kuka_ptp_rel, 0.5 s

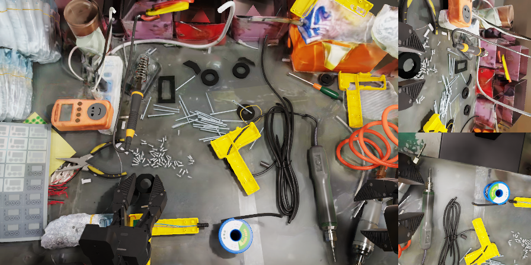R joints -20 -150 21 -155 -61 4 38, 239 -243 205, 6 20 -98, 98 16 10, 44. L joints 157 112 84 -141 39 -18 77, 303 140 67, 90 -8 -43, -4 -100 9, 42. Camera 161 22 749, 35 2 -94, 5 -100 0

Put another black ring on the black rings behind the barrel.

R: GRIP(44.1)
L: PTP_REL {A1 -0.37, A2 -4.91, A3 -1.55, A4 0.39, A5 -0.22, A6 -2.90, A7 -6.31}
L: GRIP(0.0)
